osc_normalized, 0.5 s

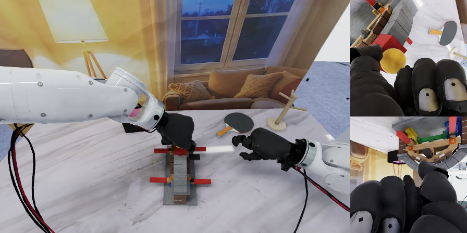R 445 -211 194, 8 62 -78, -84 -38 -39, 20, tips -53 -115 189, -42 -143 198, -50 -116 104, -25 -109 113, -14 -106 107. L 468 -19 223, 26 0 -97, -1 -100 0, 45, tips -29 110 212, -15 157 214, -23 116 122, -2 109 119, 11 106 112. Camera 164 -9 619, 72 1 -69, 0 -100 -2

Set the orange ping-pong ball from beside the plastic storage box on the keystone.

[0.000, 0.000, 0.000, 0.000, 0.000, 0.000, 0.52, 0.000, 0.000, 0.000, 0.000, 0.000, 0.000, 0.000, 0.000, 0.000, 0.000, 0.000, 0.000, 0.000, 0.000, 0.000, -0.053, -0.033, 0.349, 0.002, 0.003, 0.001, -0.02, 0.000, 0.000, 0.000, 0.000, 0.000, 0.000, 0.000, 0.000, 0.000, 0.000, 0.000, 0.000, 0.000, 0.000, 0.000]
